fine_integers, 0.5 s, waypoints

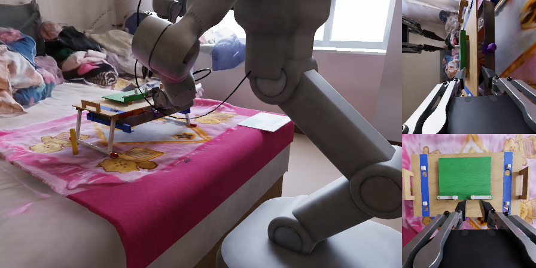R 545 59 253, 35 1 -94, 1 -100 -1, 31. L 447 145 175, 90 -34 -29, -33 -6 -94, 35. Camera -461 948 466, 59 -73 -33, -78 -63 0
54480,5902,25325,-30851,-161,-5542,3091,44669,14515,17452,-13642,16454,-13738,3534

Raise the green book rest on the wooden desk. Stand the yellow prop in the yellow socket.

54452,5892,25397,-30879,-153,-5562,3180,49514,22010,23056,-17885,16742,-11587,3570
